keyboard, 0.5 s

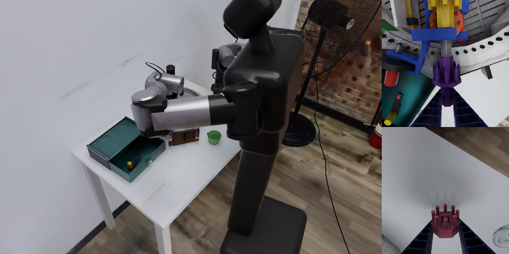R 176 1007 1226, 0 100 -1, 99 0 -17, 36. L -94 919 930, -1 99 13, 100 2 -6, 17. Camera 1044, 0 70 72, 100 -1 0

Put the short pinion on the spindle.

R> a49 r85 s30 i1 q3 j9 x36 L> x17
